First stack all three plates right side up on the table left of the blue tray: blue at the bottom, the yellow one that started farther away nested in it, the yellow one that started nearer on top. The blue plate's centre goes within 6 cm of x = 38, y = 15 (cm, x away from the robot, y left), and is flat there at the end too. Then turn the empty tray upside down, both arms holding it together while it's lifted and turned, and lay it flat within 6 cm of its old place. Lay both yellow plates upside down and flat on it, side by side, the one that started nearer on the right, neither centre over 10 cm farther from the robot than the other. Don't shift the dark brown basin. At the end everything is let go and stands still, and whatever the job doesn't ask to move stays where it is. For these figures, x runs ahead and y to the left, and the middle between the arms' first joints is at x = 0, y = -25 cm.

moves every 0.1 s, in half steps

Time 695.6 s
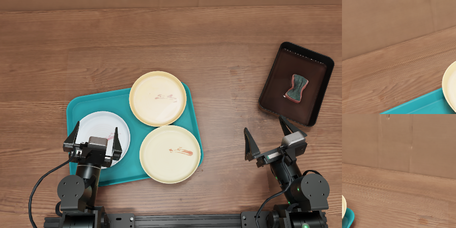C570 R556672308467499594594500533094 L450680309509507599595528489094

R494504504494500498460 L496502498496498496460
R490506505488502497460 L494502494492494492460
R479510513476504493477 L487500487483488483460
R475500517470506490495 L479488481481482477474
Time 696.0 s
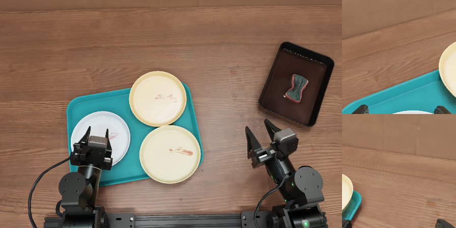C570 R552678309464512593593502536051 L449686307506519598597522489037

R477490523469510488500 L475468479484478471486
R481490525469516488500 L473462478484476469500
R478490527467516490500 L471468478482474467500
R478488529466518492500 L469470480482472467500
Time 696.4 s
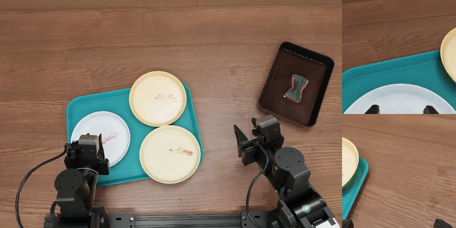C570 R546683311467539586594502535050 L446686303501535594600507497029

R478486531468518492500 L467470480482470467500
R474486531468516494500 L469472480480472467500
R470486532468514494500 L471472480480472467500
R464484532468514496500 L477474481482476467500
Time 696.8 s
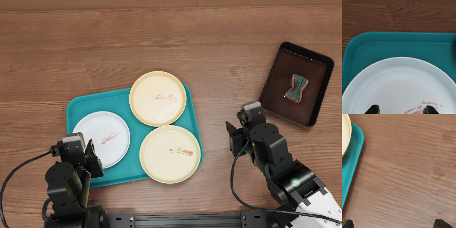C570 R542687314476563574595501530050 L441687299492551585599492514029

R460486532468512496500 L481474483482478467500
R458486532470512498500 L483474483482480467500
R456488532468512496500 L487474485482482467500
R452490531468510496500 L489474485482482467500
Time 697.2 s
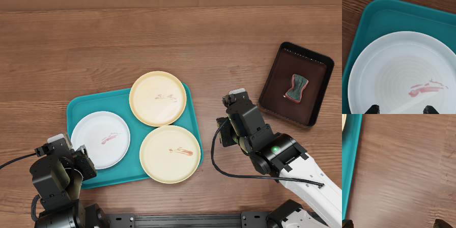C570 R537690317485581557597500525050 L436688294491567573593479531029

R448492533468510498500 L489474487484482467500
R448494531468508498500 L487474489484482469500
R444498529466506498500 L485474489484482469500
R440500529464506500500 L485474489482484471500
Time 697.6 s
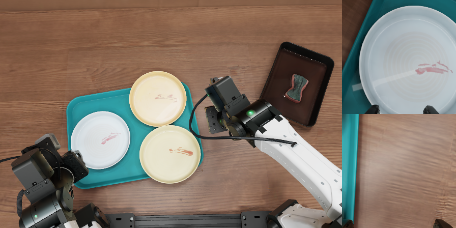C570 R532692320494593536598498521050 L434689289495580560583469547029

R438502529464506500500 L482476491484484471500
R436504526464506500500 L482476493483484473500
R439506525464506500500 L480478491483484475500
R439510525466506500500 L478478491483484477500
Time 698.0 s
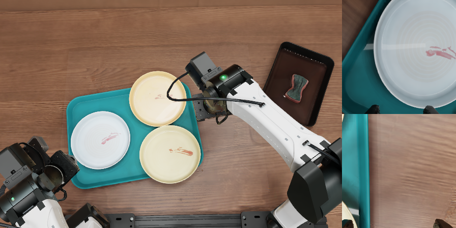C570 R525695324501599513598496518050 L431690285505589545569465563029

R449524521476504503500 L476480491481484477500
R459538518486504503500 L474480493481484477500
R472526506492502504500 L480480499491490487500
R478518505 L480484499493490488500
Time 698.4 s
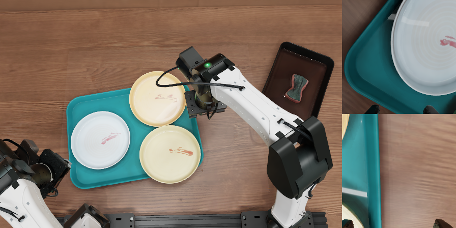C570 R522701325503600503598497517050 L428690283514593533558465574029

R479514509502502506500 L478486495489488485500
R479510509504502506500 L482496501491490487500
R484510503 L487504509496494494500
R490510497 L491504510
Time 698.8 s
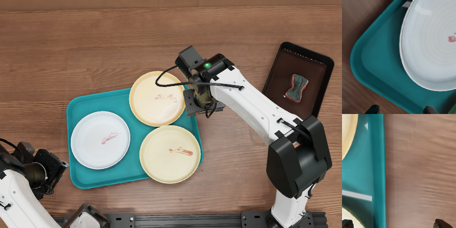C570 R521701327501600505599498517050 L427692282520594527552466579029

R490510495 L495508510500496500500
R490510495 L498508506
R490510497 L502512504
R492508496 L504514504
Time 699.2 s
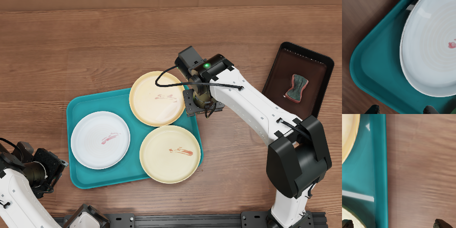C570 R520702327500600505599499516050 L426693282520594527550466580029

R494508496 L504516506
R496506498 L504516504
L504510504
L504504502
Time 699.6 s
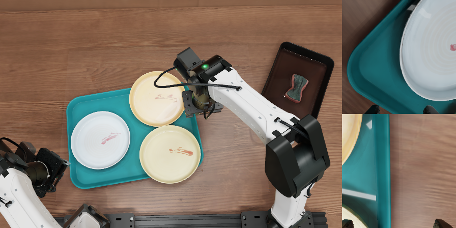C570 R519703326500600504599499516050 L427695283520594527550466580029

hold
hold
hold
R498510498 L502516504502502500500
R498520494 L506530508504500498500
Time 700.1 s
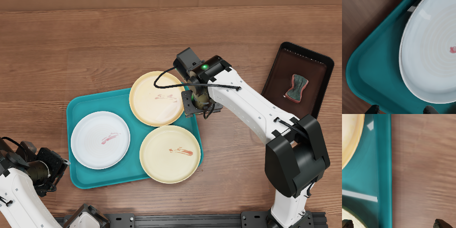C570 R519703326500600504599500516050 L426696284519594528550466580029

R499542486 L513554511506500494500
R499556482 L521566515508500492500
R499552482 L523560513509500490500
R503548486 L525550515505500490500
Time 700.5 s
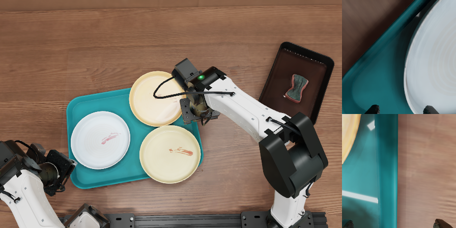C570 R518712324499600505599500517050 L428707286520593531550463578029

R502542492 L521542517504500492500
R504536494 L521538515502498492500
R504532494 L519532511502498492500
R502526496 L515526511502498492500
